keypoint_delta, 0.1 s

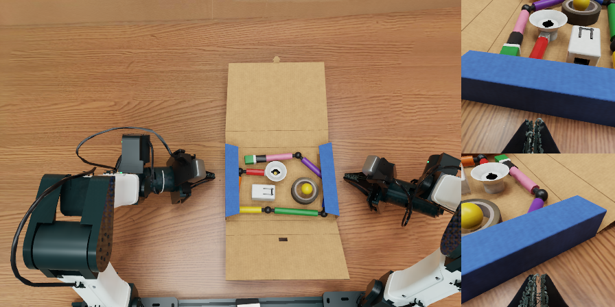R 265 861 268, -79 43 44, 47 -4 88, 0. L -57 858 270, 89 41 18, 19 2 -98, 0. Camera 895, -1 93 36, 100 1 0

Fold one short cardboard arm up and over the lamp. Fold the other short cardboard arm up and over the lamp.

R500503500497496498497497498 L502504500502499492501499501
